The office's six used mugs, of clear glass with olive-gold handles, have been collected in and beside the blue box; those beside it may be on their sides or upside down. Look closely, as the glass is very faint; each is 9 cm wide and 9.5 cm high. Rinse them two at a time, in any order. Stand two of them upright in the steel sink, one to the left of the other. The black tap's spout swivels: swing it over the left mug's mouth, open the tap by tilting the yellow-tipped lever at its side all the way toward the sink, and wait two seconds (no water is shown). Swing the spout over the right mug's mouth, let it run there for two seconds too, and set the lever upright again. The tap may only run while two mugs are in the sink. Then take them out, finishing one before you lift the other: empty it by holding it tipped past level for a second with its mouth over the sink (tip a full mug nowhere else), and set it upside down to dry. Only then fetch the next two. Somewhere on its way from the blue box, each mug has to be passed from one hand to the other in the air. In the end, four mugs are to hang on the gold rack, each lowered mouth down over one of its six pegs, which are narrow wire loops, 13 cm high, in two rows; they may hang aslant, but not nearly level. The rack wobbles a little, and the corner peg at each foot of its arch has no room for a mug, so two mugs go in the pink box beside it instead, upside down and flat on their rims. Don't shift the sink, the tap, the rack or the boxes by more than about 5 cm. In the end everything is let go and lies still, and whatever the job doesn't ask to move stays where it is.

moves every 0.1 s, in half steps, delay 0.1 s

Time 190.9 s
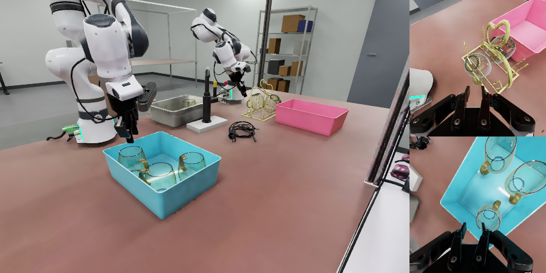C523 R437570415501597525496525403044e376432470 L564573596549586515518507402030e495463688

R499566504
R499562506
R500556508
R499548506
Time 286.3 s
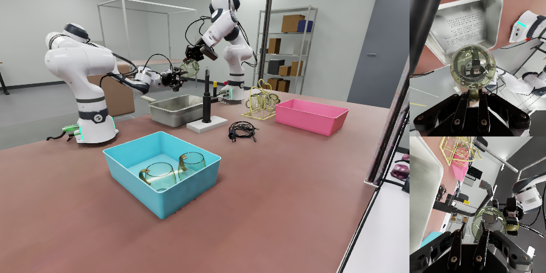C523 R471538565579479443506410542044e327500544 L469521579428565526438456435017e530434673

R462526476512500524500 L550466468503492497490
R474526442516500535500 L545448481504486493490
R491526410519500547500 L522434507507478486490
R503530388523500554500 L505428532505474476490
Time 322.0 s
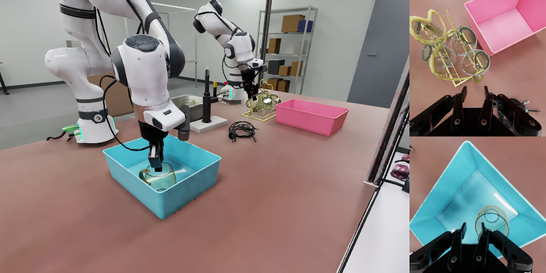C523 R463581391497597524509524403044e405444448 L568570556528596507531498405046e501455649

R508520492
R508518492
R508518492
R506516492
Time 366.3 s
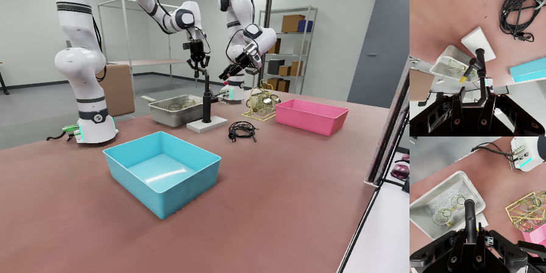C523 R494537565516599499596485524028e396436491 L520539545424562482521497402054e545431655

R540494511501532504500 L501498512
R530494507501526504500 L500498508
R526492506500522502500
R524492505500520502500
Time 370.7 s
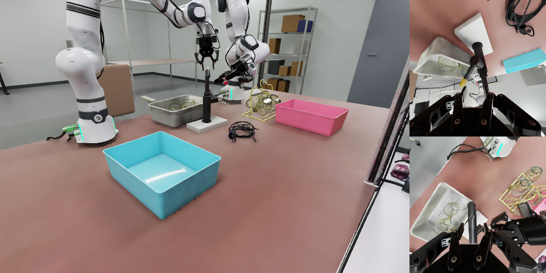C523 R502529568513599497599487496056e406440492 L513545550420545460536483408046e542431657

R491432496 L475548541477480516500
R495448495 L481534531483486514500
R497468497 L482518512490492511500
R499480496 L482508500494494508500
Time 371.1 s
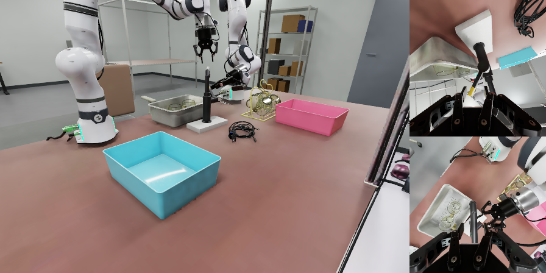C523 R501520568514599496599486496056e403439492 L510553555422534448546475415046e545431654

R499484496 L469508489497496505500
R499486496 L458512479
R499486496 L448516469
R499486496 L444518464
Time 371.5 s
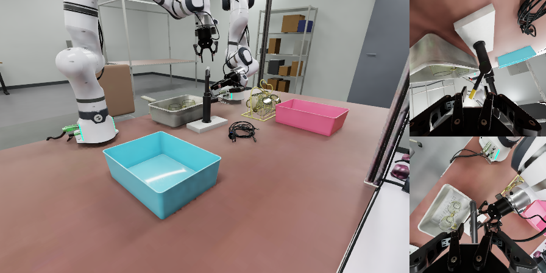C523 R501519568513599496599487496056e402439492 L505555553422531445548474416046e551431649

R500490498 L452516468
R500494498 L462512476
L476510485
L486506493
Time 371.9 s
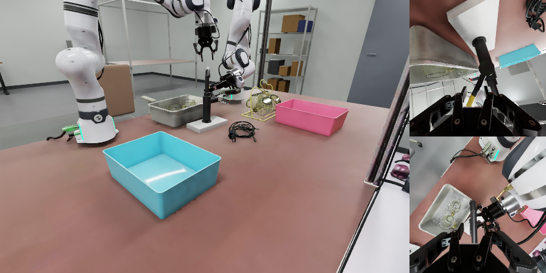C523 R501518568514599496599486496056e402438492 L500557549422531446549475416046e558432643

L495500495
L501494494502500500500
L509482486505500503500
L518474479507500504500
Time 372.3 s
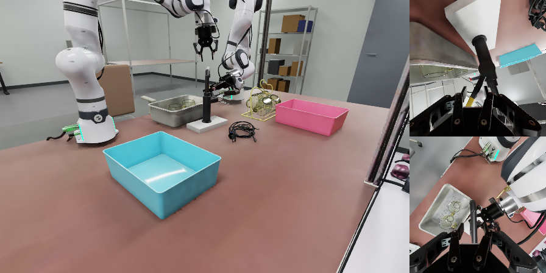C523 R501518568514599496599486496056e402438492 L499556548422530446549475416046e561433641

L529468473512500507500
L538464469515500511500
L544462461515500513500
L548464460515500513500
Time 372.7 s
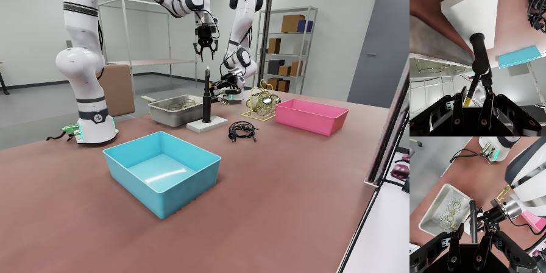C523 R501518568514599496599486496056e402438492 L502553544420529447550483415046e562433641

L543472463515502511500
L538480469513502511500
L526486478511502510500
L519492483508502508500
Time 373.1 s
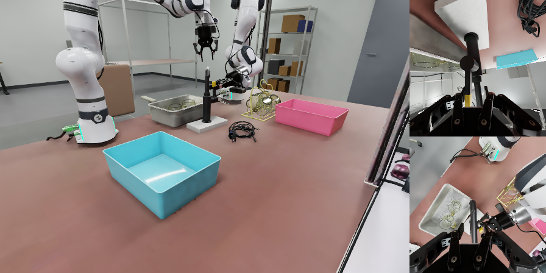C523 R501518568514599496599486496056e402438492 L508550538419529448551490415046e564433641

L512494491506502507500
L509496494505502505500
L507494496
L509494496
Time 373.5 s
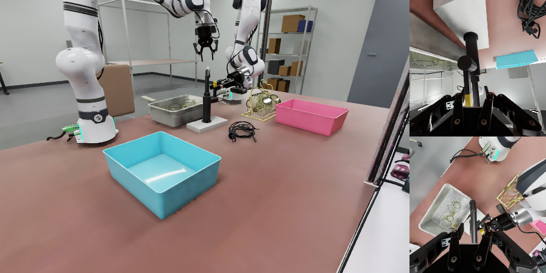C523 R501518568514599496599486496056e402438492 L508550538419528449551492414046e566434639

L509494496
L509494496
L502494501
L498494509
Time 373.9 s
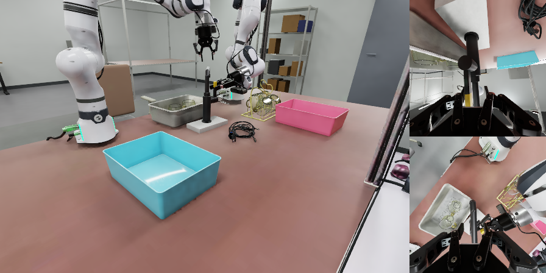C523 R501518568514599496599486496056e402438492 L508550538418528450550493414046e566434639

L511490522
L525484537
L542478550
L554476557
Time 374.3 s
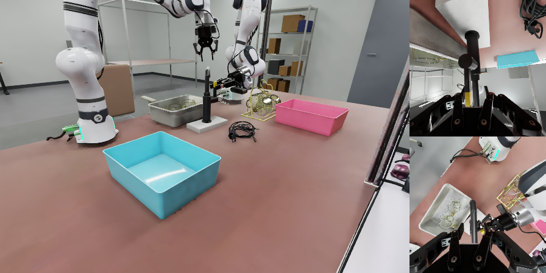C523 R501518568513599496599486496056e402438492 L509549539417526450551495414046e566434640

L552480558501500494500
L546482555503500493500
L535484551504500493500
L524486550504500493500
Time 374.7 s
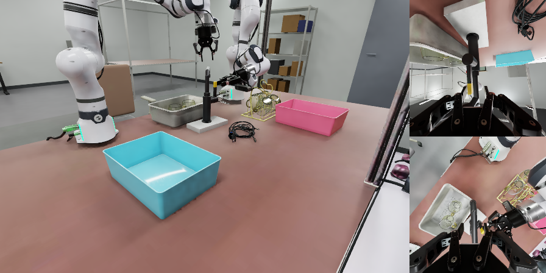C523 R501518568513599496599486496056e402438492 L517545543417524449551495414046e560432645

L515488548504502493500
L511492547503502495500e437494546
L510494541503502495500e447496539
L509494539
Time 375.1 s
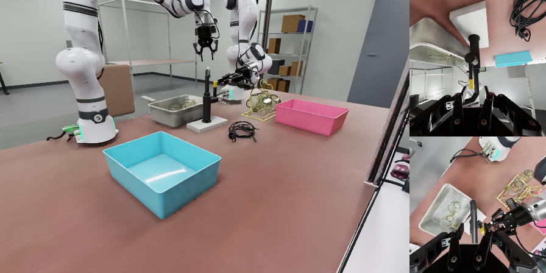C523 R501518568513599496599486496056e402438492 L521543546418525449552496415046e555431650

L505494538
L501494539
L496496536503504495500
L491498533503502495500
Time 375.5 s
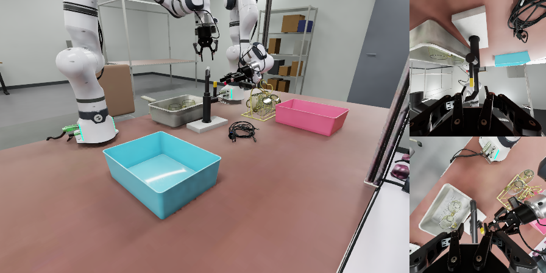C523 R501518568513599496599486496056e402438492 L523542547418525449552497415046e554431651

L490498529503502495500
L488500529501502494500
L490500527501502494500
L488500527501502494500
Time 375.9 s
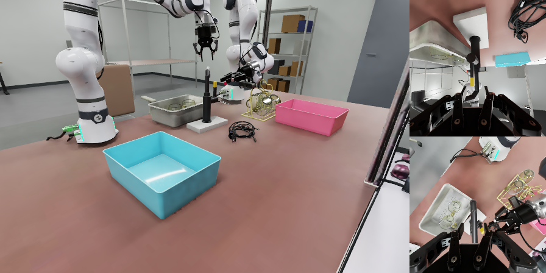C523 R501518568514599496599486496056e402438492 L523542548418525449552498415046e553431651

L491498523
L497496513
L501494504
L503494497
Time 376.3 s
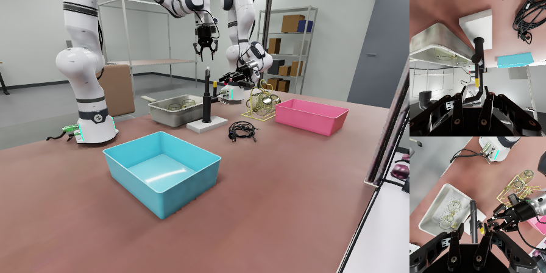C523 R501518568514599496599486496056e402438492 L521543551417527451550497414046e549431654

L503496495
L503498493
L501500494
L501500494
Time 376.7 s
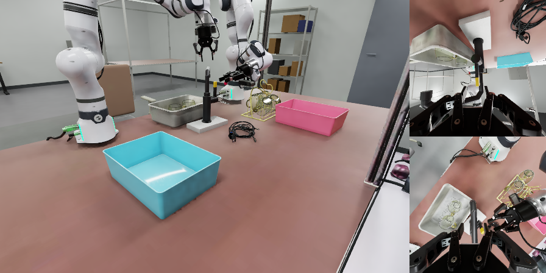C523 R501518568514599496599486496056e402438492 L522542552418528450551496414046e546431656

L499500496
hold
hold
hold
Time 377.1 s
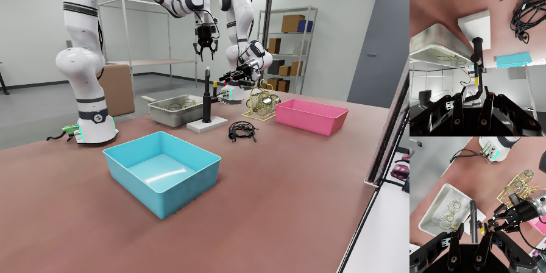C523 R501518568514599496599486496056e402438492 L522542551418528450551496414046e546431656

hold
hold
hold
hold
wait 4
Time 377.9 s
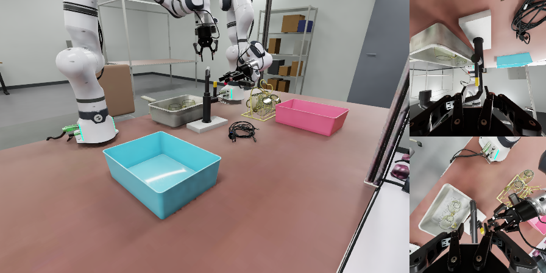C523 R501518568514599496599486496056e402438492 L522542551418527450551497414046e547431655

L501500496
L501500496
R492502502500496500500 L501500496
R482506504500490500500 L501500496
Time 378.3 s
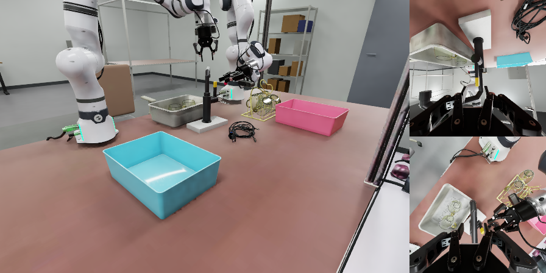C523 R501518568514599496599486496056e402438492 L522542551418527450551497414046e547431655

R461514507501478498500 L501498496
R439522510501468496500 L501500498
R424534509501460496500
R417544507501454494500
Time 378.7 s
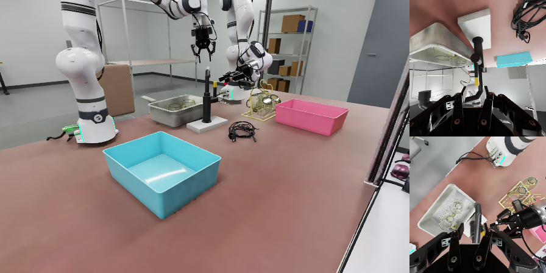C523 R496520570514599500599486507056e398437492 L522542551418527450551496414046e547431655

R423556506501450494500
R433566503502448491500
R447578502503450493500
R459584501503450493500
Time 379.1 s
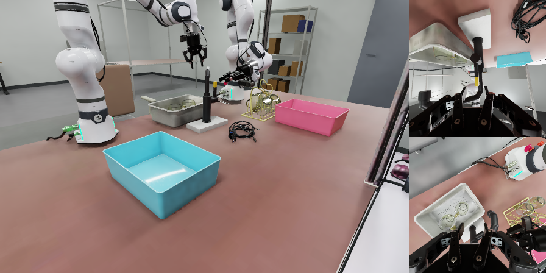C523 R486529573516599506593483532056e389434492 L522542551418527450551496414046e548431655

R470588505501452494488
R478588509503452495488
R481588515503454497488
R484592520504456499500
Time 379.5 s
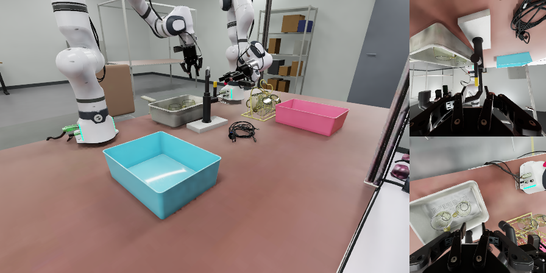C523 R482542571518598511582479553045e387434492 L522542551418527450551496414046e548431655

R487594526504458499500
R488590529504462501500
R490576529504468501500
R490564529502474501500
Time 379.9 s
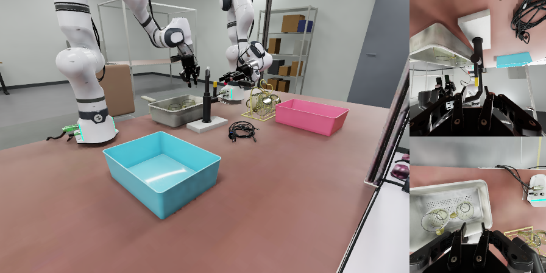C523 R479555571517597515570477567044e391435492 L522542551418527450551496414046e548431655

R492552528502480501500
R494544526500482502500
R494538526500484500500
R496534526500484500500
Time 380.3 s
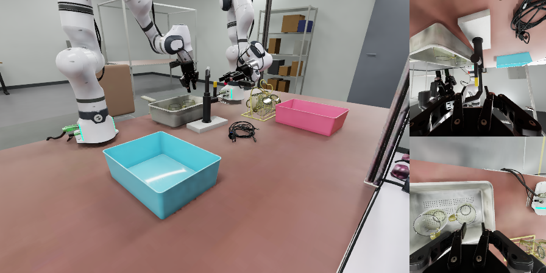C523 R478561572516597518565476572044e395436492 L522542551418527450551496414046e548431655

R496532526500486500500
R496530526500488500500
R494530526500488500500
R493530524500488500500
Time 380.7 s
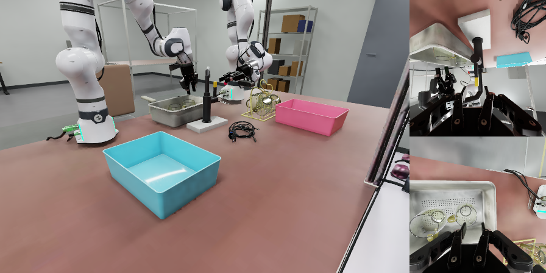C523 R478565572515597519562476574044e397437492 L522542551418527450551496414046e548431655

R493526524500490500500
R495522524500492500500
R498516525500492500500
R498514525500492502500
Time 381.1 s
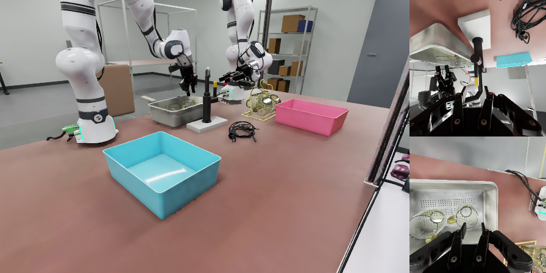C523 R477566572516597519561475575044e399437492 L522542551418527450551496414046e548431655

R498512525500494502500
R498512525500494502500
R499510523500494502500
R503508520
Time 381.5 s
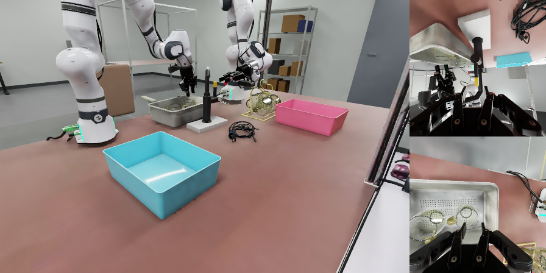C523 R476567573515597519560476577044e399437493 L522542551418527450551496414046e548431655

R505502513
R506500507
R502498501
hold
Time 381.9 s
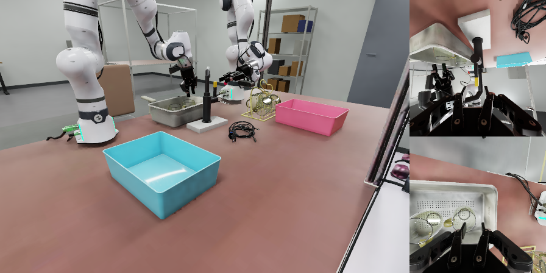C523 R477568576514597520559475577044e402439493 L522542551418527450551496414046e548431655

R497496497
R497498497
R497498497
R497498497
R497498497
R497498497
R497496497
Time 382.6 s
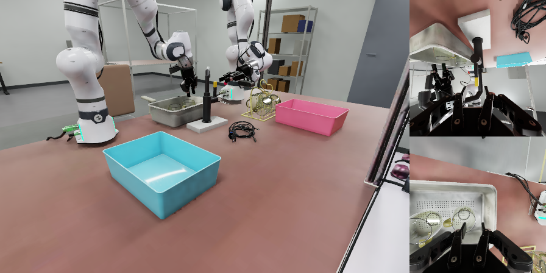C523 R477568576514597520559476577044e402439493 L522542551418527450551496414046e548431655

R499496496
R499496496
R499496496
R500496498
R500496498
R500496498
R500496498
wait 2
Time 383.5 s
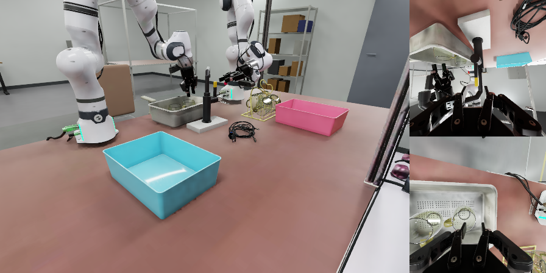C523 R477568576514597520559476577044e402438493 L522542551418527450551496414046e548431655

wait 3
R500508500
R502514500
R505530503
R508544508
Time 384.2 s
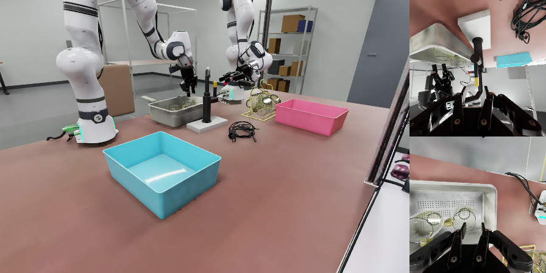C523 R477568575515597519559476577044e402439493 L522542551418527450551496414046e548431655

R509558514
R509568521
R510568526
R513562528507498503500
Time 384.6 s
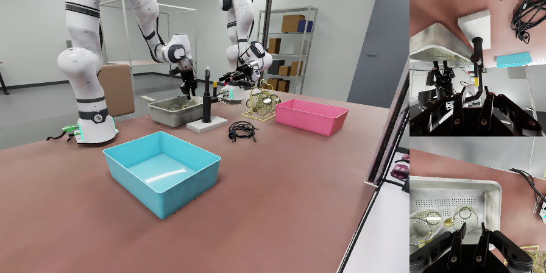C523 R477573574515597517559477577044e405440494 L522542551418527450551496414046e548431655

R515554527507498503500
R515548527
R514540525
R512534526
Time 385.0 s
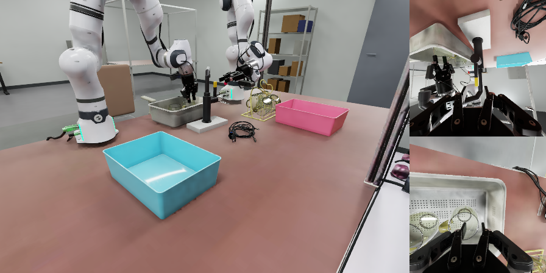C523 R478579575515597517559477578044e410443496 L522542551418527450551496414046e548431655

R512528524
R509522522
R509520521
R508518519
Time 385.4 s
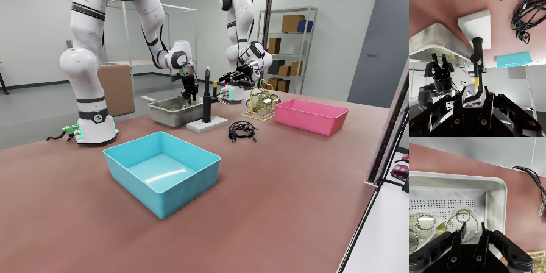C523 R478580576515597517559477578044e411444496 L522542551418527450551496414046e548431655

R508520517
R508520517
R508518515504500501460
R505514511502500501460
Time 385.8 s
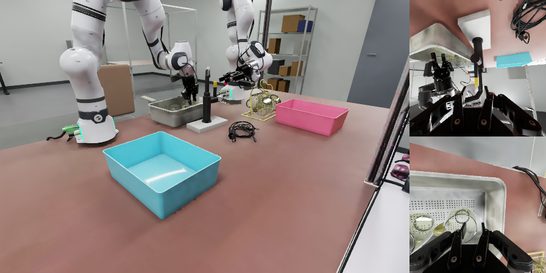C523 R479581577515597519559476577044e412444497 L522542551418527450551496414046e548431655

R504508507500500502460
R501500504500500500472
R500496500500500498488
R497498495498500500492
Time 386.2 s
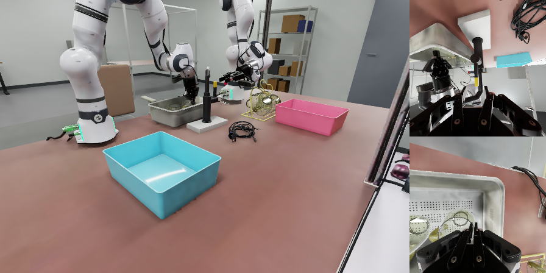C523 R480583579514597520559476577008e415446497 L522542551418527450551496414046e548431655

R497498495498500500492
R497498495498500500492
R497498495
R497498495
R497498495
R497498495
R497488495
R497478495
R497456495494498499492
R497432495487496499492
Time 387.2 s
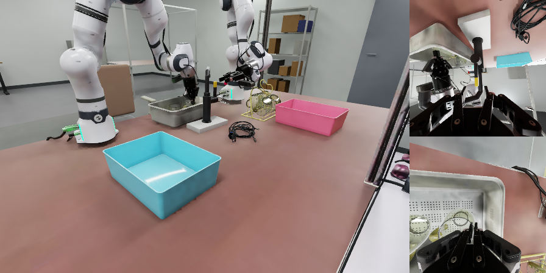C523 R479583578514597518559477577008e414445497 L522542551418527450551496414046e548431655

R500414498474492496492 L497494503500506500500
R502402500463488492492 L493490506500510498500
R503408503455486490492 L485474514501522494500
R503418505452486489492 L478460520500532490500
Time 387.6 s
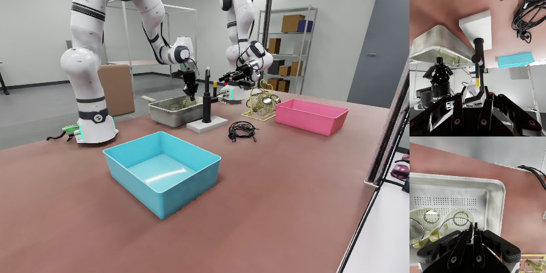C523 R479575577513599505555489582008e410443498 L521542552416529453548496412046e548431655

R507434504451486491492 L473446525499540488500
R511448504451486493492 L471438527498542484500
R514458505451486493492 L470434530500544482500
R515470511452484495492 L469434534499546480500
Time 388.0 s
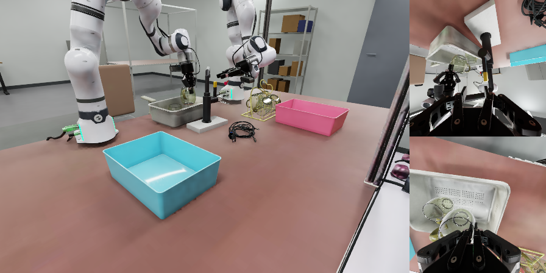C523 R477565575519596479549510587008e407443503 L516537556410533472527494404046e547431655

R514478515452484497492 L465434533499546478500
R512482518450486497492 L462434531497546478500
R512482518450486497492 L455436527497546478500
R513480520450486497492 L450438524497548478500
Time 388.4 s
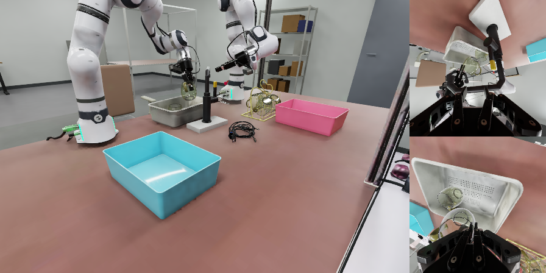C523 R478559574525584452543534584008e410449512 L512527561409542497499492400046e544431657

R512480518450484497492 L443440519497548478500
R510478516449484500492 L440440516497550480500
R509478514447482502492e522576575 L436446515500550482500
R509478514446482504492 L431450514500550484500
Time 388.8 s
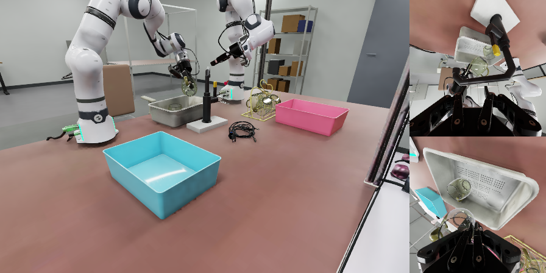C523 R478556575532570436541551576008e412456521 L506521563416552516476493403046e543431657

R509480514446482504492 L429456512501550487500
R508482515446484504492 L427458515502550489500
R507482513446484504492 L426460515504552491500
R505480511446484504492 L424460518504552491500
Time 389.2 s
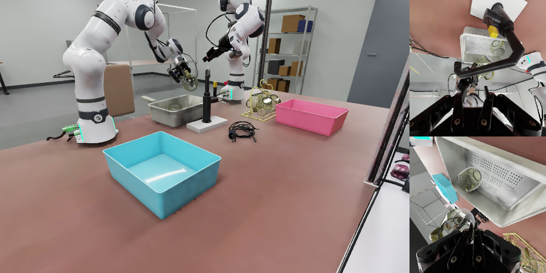C523 R479552575540546421537571560008e412467532 L496516567432563538449497414046e548431652

R505478511444484507492 L422460518504552493500
R504478509446486506492 L424462518505548495500
R504484507459490508492 L439468512506536499500
R503486505463492507492 L447472512508530498500
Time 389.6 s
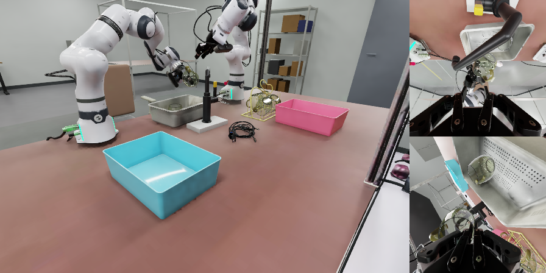C523 R479549576547526416535582545008e410475540 L488513569447568551432501427046e555432644

R505486505465494508492 L456478512508528498500
R505484503467494508492 L458480514508526498500
R503486503471494509492 L458480514506524499500
R503486503465494508492 L460482515506520499500e508522453
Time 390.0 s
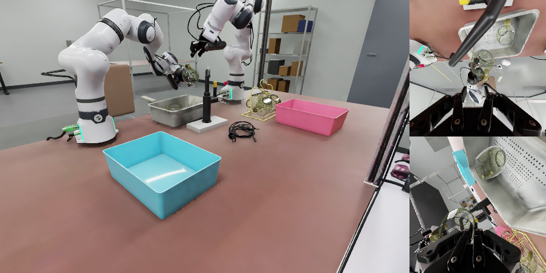C523 R479548576550513414535587534008e409480543 L483511569456569558423504436046e561435635

R503482503458492506492 L464484514506518499500
R503484503458492506492 L473488515505514497500
R501486504454492507492 L480490511504510499500
R499484502450492506492 L486492509504508499500
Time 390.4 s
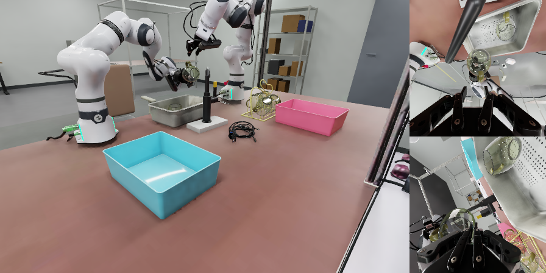C523 R479545577554498416536591521008e407483546 L479510570461569561419506442046e562437630

R500484502456494506492 L490494509504506499500
R500488498463494507492 L492496508504504499500
R499492496473498508492 L490496509
R501492496481500508492 L490498509
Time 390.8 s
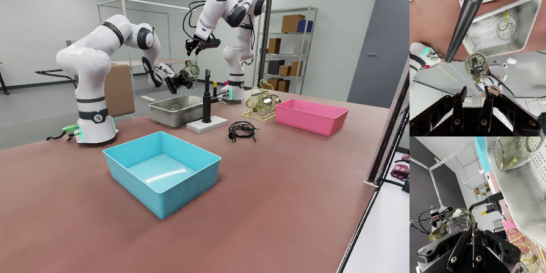C523 R479544578557483420537593507008e405487548 L479509571462569562418506443046e562438629

R501492496486502509492 L491498506
R503492495488502509492 L495498503
R503494495488502509492
R501494496488502509492
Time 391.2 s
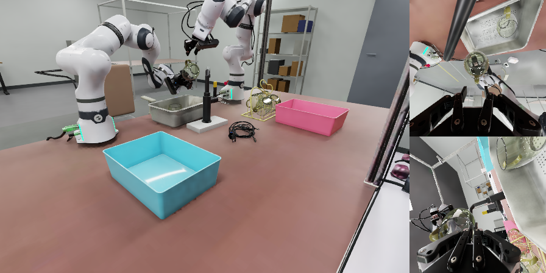C523 R479543577557481420537593505008e405487549 L478509572463568563417507444046e561438629

R501496496492500508492
R499498496493500506492
hold
hold
